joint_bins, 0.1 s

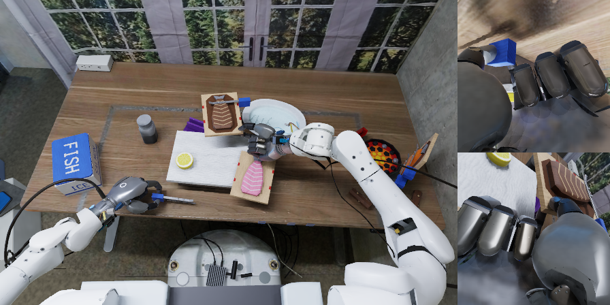R joints -34 -52 -27 -112 129 -40 -50, 541 -56 196, 37 93 -2, 12 -2 99, 7, tips -49 -152 232, -50 -168 231, -25 -143 134, -4 -144 128, 9 -151 122. L joints 93 66 3 -105 25 -22 15, 372 218 42, 8 -46 -89, 100 2 8, 13, tips -77 147 219, -76 168 220, -40 140 131, -21 144 128, -4 149 121. Camera -2 -2 986, 50 -2 -86, -1 -100 1

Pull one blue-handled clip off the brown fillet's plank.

128 128 128 128 128 128 128 0 128 128 128 128 128 128 128 128 128 128 128 128 128 128 128 125 126 132 131 130 127 129 20 128 128 128 128 128 128 128 128 128 128 128 128 128 128 128
